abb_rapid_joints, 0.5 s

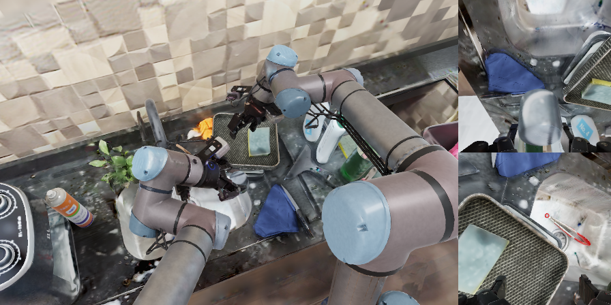R joints 83 -67 87 -104 -69 -23, 633 -154 179, -4 37 -93, -25 90 36, 86. L joints 52 -80 114 -153 -124 47, 457 -74 233, -3 -70 -71, 100 -6 2, 52. Camera 116 80 1025, 47 -17 -86, -34 -94 0
T_ROB_R: MoveAbsJ [82.9,-67.3,86.9,-104.0,-69.0,-22.8], vmax, fine, tool0;
T_ROB_R: g_MoveTo 85.5;
T_ROB_L: MoveAbsJ [51.8,-80.3,114.1,-153.5,-124.3,47.5], vmax, fine, tool0;
T_ROB_L: g_MoveTo 51.9;

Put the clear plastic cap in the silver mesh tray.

T_ROB_R: MoveAbsJ [72.7,-90.1,115.7,-108.0,-49.1,-83.1], vmax, fine, tool0;
T_ROB_R: g_MoveTo 85.3;
T_ROB_L: g_MoveTo 11.7;
